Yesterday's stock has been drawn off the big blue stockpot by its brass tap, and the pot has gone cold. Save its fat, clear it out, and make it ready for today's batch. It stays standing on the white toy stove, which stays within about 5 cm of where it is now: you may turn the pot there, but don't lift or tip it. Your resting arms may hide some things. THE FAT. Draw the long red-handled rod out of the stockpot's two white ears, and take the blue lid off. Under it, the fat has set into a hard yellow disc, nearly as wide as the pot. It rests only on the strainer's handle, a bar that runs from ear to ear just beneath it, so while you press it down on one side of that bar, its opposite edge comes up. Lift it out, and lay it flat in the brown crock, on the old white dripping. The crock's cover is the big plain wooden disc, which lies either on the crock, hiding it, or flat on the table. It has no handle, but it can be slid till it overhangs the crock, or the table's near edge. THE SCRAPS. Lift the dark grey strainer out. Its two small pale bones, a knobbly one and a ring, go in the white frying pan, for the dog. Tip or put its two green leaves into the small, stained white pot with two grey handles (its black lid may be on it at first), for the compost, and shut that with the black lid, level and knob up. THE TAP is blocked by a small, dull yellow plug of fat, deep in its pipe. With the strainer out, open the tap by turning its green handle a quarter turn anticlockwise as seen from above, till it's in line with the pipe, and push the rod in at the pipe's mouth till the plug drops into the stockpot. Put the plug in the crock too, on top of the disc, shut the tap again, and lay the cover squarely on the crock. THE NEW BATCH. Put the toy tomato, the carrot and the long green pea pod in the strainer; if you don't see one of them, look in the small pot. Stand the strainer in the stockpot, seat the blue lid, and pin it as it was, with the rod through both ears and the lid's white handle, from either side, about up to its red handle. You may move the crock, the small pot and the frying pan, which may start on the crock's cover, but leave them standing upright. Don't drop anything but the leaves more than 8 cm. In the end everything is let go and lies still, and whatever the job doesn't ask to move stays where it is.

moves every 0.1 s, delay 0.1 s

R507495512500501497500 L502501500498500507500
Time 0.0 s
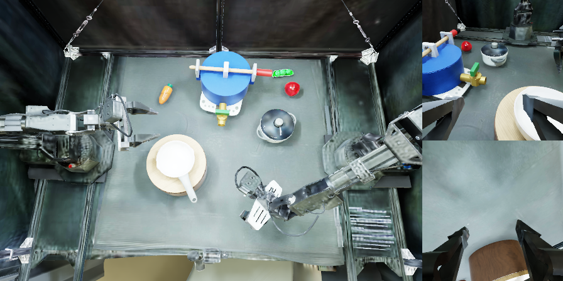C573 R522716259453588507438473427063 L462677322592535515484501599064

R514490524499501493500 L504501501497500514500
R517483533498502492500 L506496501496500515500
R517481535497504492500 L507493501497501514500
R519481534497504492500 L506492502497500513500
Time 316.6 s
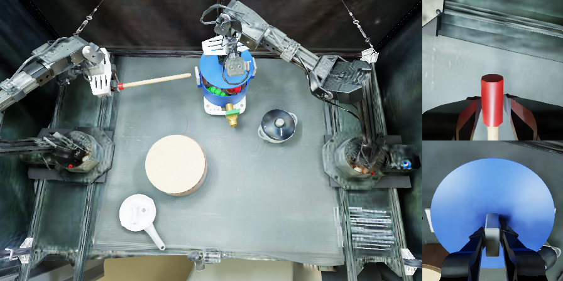C573 R512686374498600498599502513016 L416697353504600501518500402022

R499519499 L500505501497500502490
R499522498 L501505501497500502490
R499522498 L501505501498500502490
R499520498 L501505501498500502490
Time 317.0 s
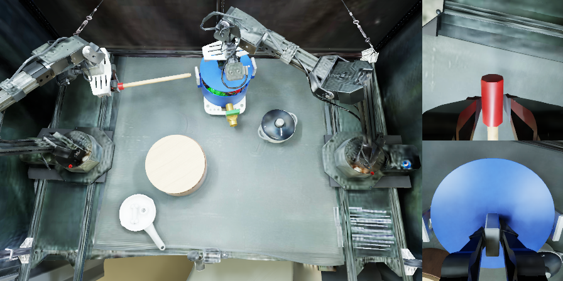C573 R512693374498600498599502513016 L416697353504600501518500402022

R499520498 L501505501498500502490
R499514498 L501505501497500502490
R499511498 L500505501497500502490
R499508499 L500505502497500502490
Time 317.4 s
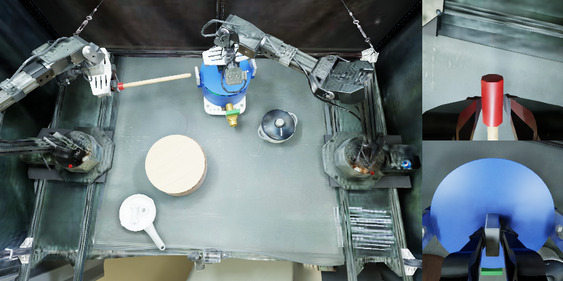C573 R512698374498600498599503513016 L416697353504600501518500402022

R499509498 L501505501498500502490
R499507498 L501505501498500502490
R500506499 L501505501498500502490
R501505498 L501505502497500502490
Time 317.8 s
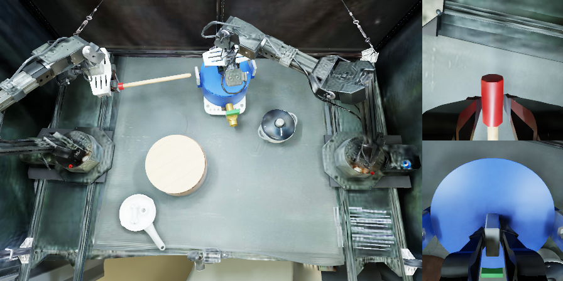C573 R512699374497600499599503513016 L416697353504600501518500402022

R500502499 L500505501497500502490
R500503498499500498527 L501505501497500502490
R500503499499500498527 L501505501498500502490
R499503499500500499521 L501505501498500502490
R498505500 L501505501497500502490
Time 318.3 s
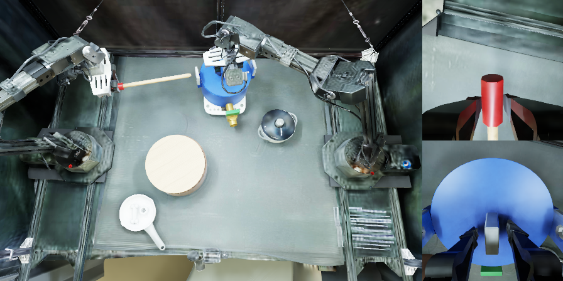C573 R512699374497600498599503513039 L416697353504600501518500402022

R498505500 L501505501497500502490
R499505499 L501505501497500502490
R499505499 L501505501498500502490
R499505499 L500505502498500502490
R499505499 L501505501497500502490
R499492499 L501505501497500502490
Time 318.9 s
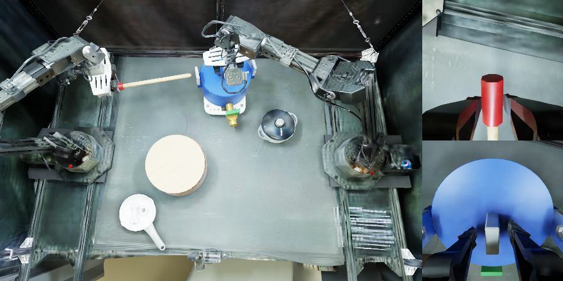C573 R512699374497600499599503513041 L416697353504600501518500402022

R499479499 L501505501498500502490
R498467499 L501505501498500502490
R499462499 L501505501497500502490
R506466494 L500505501497500502490
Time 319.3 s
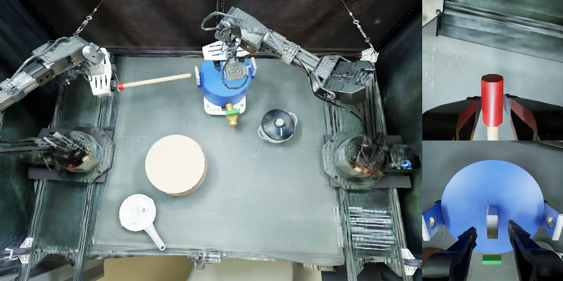C573 R512689374497600499599503513041 L416697353504600501518500402022

R514473490 L501505501498500502490
R523483483 L501505501498500502490
R531492479 L501504502
R533501477 L501505501497500502490
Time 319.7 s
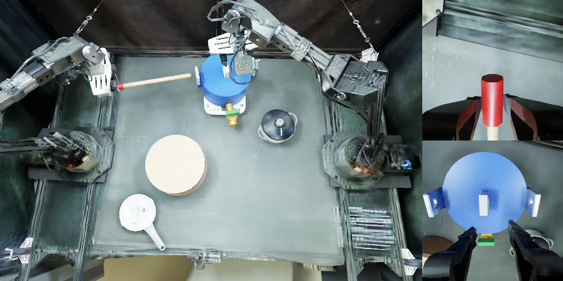C573 R518679370497600499599503513041 L416697353504600501518500402022

R534506477 L501505501497500502490
R534508477 L501505501498500502490
R534508476 L500505502498500502490
R534508476 L501505501497500502490
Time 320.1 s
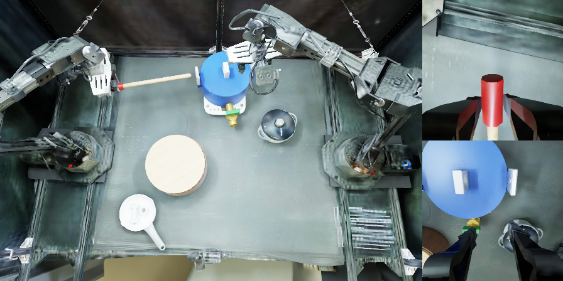C573 R530678362497600499599504513041 L416697353504600501518500402022

R534508476 L501505501497500502490
R533509476 L501505501497500502490
R533510476 L501505501498500502490
R533510476 L501505501498500502490
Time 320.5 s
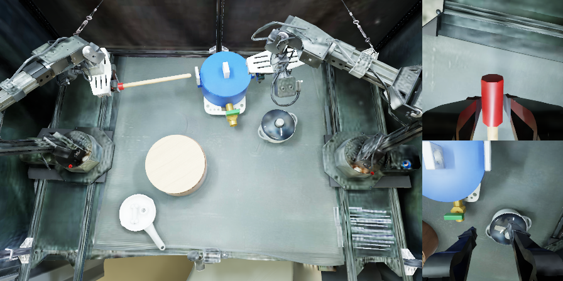C573 R543677354496600500599504513041 L416697353504600501518500402022

R533511476498500497500 L501505501498500502490
R532510476498500497500 L501505501497500502490
R533511476498500497500 L500505501497500502490
R532511477498500497500 L501505501497500502490
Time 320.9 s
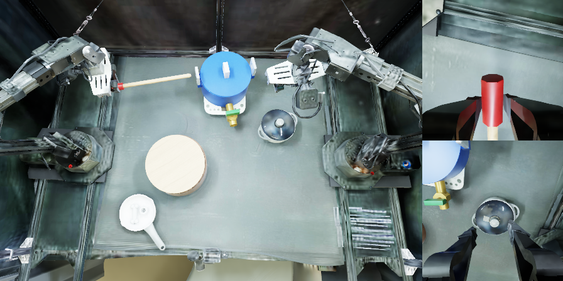C573 R555677346496600500599504513041 L416697353504600501518500402022

R520511484498500497500 L501505501498500502490
R517511486498500497500 L501505501498500502490
R517511486498500497500 L501505501498500502490
R517511486498500496500 L501505501497500502490
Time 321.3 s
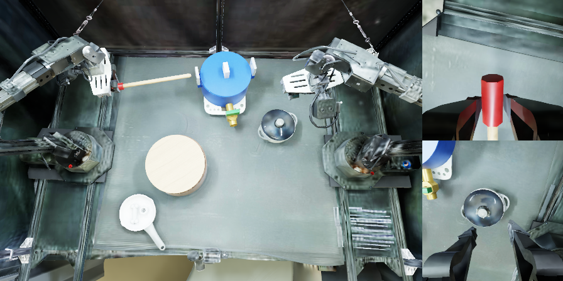C573 R564677340495600501599505513041 L416697353504600501518500402022

R514511488497500496500 L500505501497500502490
R511511489497499496500 L501505501498500502490
R507511492497500495500 L501505501498500502490
R505511494497500496500 L501505501498500502490
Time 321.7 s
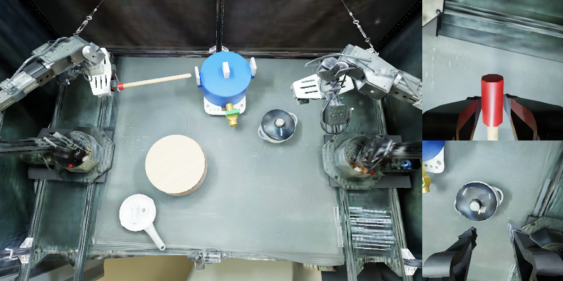C573 R569677337494600501599506513041 L416697353504600501518500402022

R504511494497499496500 L501504502498500502490
R505511494497500496500 L501504501497500502490
R506511494497500495500 L501505501497500502490
R505510494497500495500 L501505501498500502490
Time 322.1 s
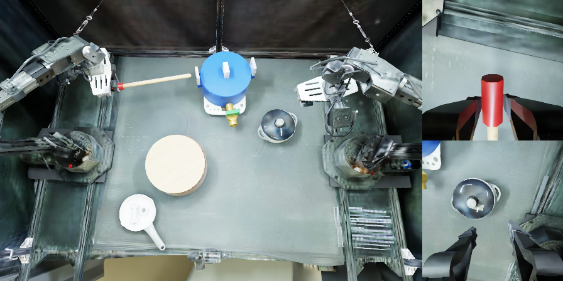C573 R572677335494600501599506513041 L416697353504600501518500402022

R504510495498499495500 L501505501498500502490
R502511496497500495500 L501505501498500502490
R499511497497500495500 L501505501497500502490
R499511498497500495500 L500505501497500502490
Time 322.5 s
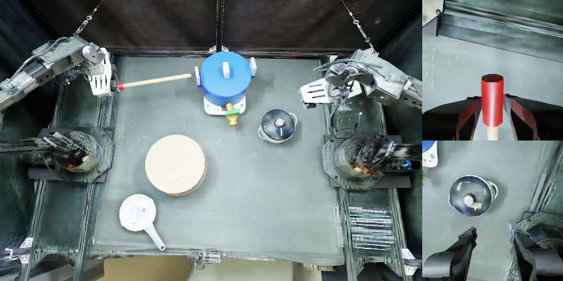C573 R574677334494600501599506513041 L416697353504600501518500402022

R498511499498500496500 L501503502
R498511499498499496500 L501503501
R498510499498500496500 L501503501
R498510499497500495500 L500503501
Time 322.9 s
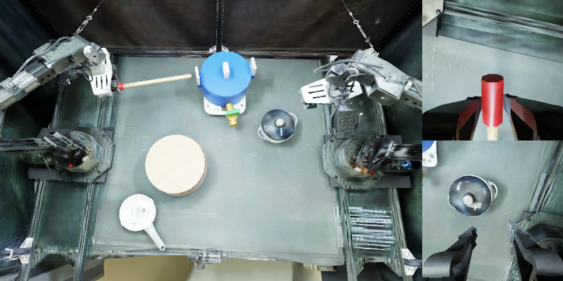C573 R574677334494600501599506513041 L416698353503600500518500402022

R497510499497500495500 L501503501
R497510499497500495500 L500503501
R497510500498500496500 L500503501
R497510499497499495500 L501503501
R497510500498500496500 L501503501
R497510499497500495500 L501503501
R497510500498500496500 L501503501
R497510500498500496500 L500503501
R497510500498500496500 L500503501
R497510499497500495500 L500503501
R497510499497500495500 L501503501
R497510499497500496500 L500503501
R497510500498500496500 L501503501
R497510499498499496500 L500503501
R497510499497500495500 L501503501
R497510499497499495500 L501503501
R497510500497500495500 L501503501
R497510500498500496500 L500503501
R497510500498500496500 L502504501
R497510500498500496500 L503506501498499501490
R497510499497500495500 L505507501
R497510499497500495500 L505508500499498501490
R497510499497500496500 L504507500
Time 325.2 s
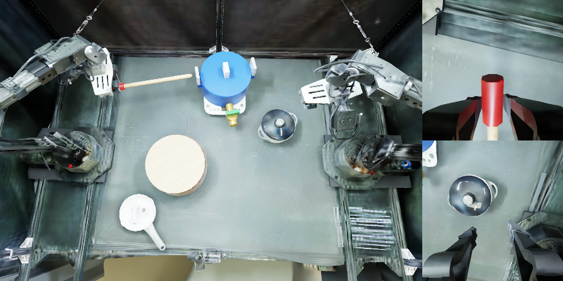C573 R574677334494600501599506513041 L417698353504600500519500402022

R497510500498500496500 L502506498
R497510499498499496500 L503506499497500502490
R497510499497500495500 L505506499497500502490
R497510499497500495500 L506505500497500502490
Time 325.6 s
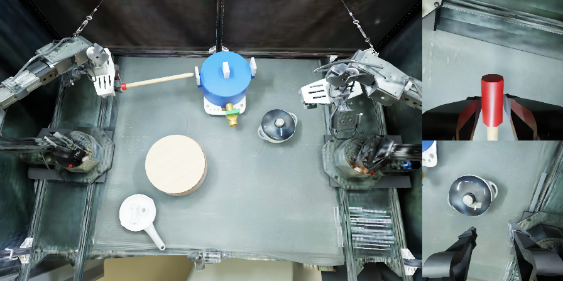C573 R574677334494600501599506513041 L418699353504600501520500402022

R497510500497500495500 L508504501
R497510500498500496500 L509503501
R497510499498499496500 L509502502
R497510500498500496500 L509503502
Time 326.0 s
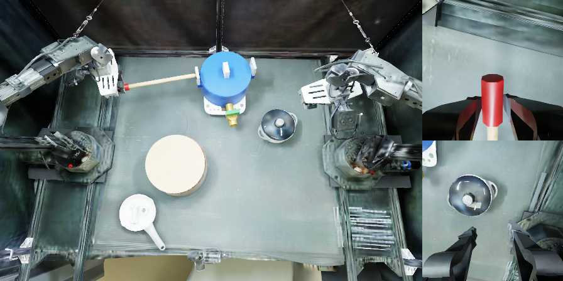C573 R574677334494600501599506513041 L421699353503600500520499402022

R497510499497500495500 L510503502
R497510499497500495500 L509503502
R497510499497500495500 L509503502
R497510500498500496500 L509503502
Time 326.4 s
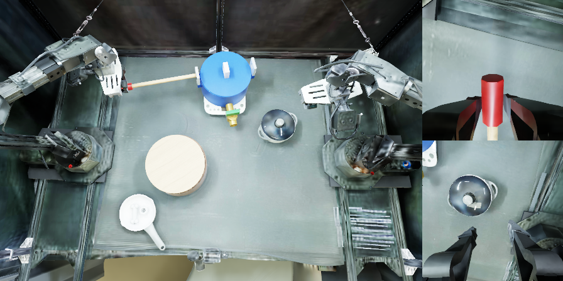C573 R574677334494600501599506513041 L423699354503600500519499402022

R497510500498500496500 L509503502
R497510499497500495500 L509502502
R497510499497500495500 L510503502
R497510499497500496500 L509503502
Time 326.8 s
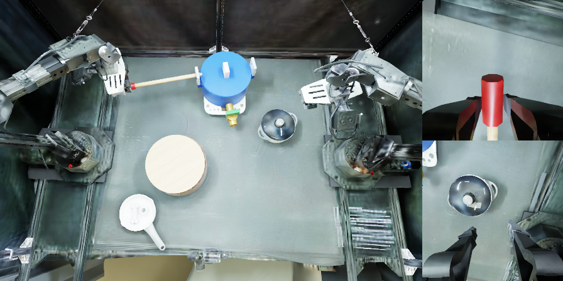C573 R574677334494600501599506513041 L426699354503600500520499402022

R497510500498500496500 L510502503
R497510500498499496500 L509502503
R497510500497500495500 L509503502
R497510499497500495500 L509503502
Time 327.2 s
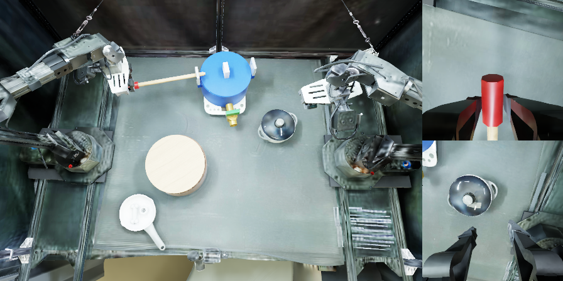C573 R574677334494600501599506513041 L428699355503600500520499402022

R497510499498499496500 L510503502
R497510500498500496500 L509502502
R497510500497500495500 L509502502
R497510499497500495500 L509503502
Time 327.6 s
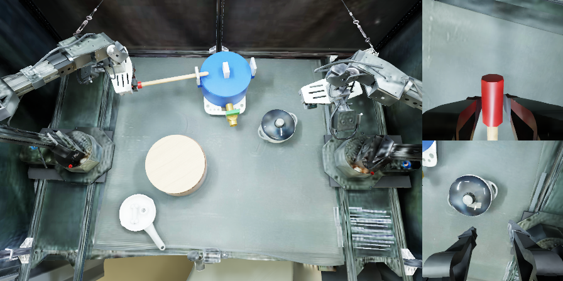C573 R574677334494600501599506513041 L431699355503600500520499402022

R497510500498500496500 L509503502
R497510500498500496500 L509503502
R497510500497500495500 L510502502
R497510499497500495500 L509502501
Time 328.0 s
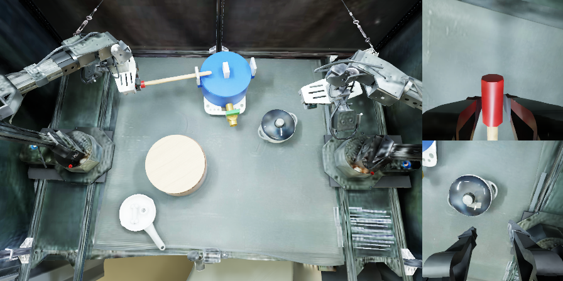C573 R574677334494600501599506513041 L434699356504600500520499402022

R497510500498500496500 L509503501
R497510500498500496500 L509503502
R497510500498500496500 L509503502
R497510499497500495500 L509502502
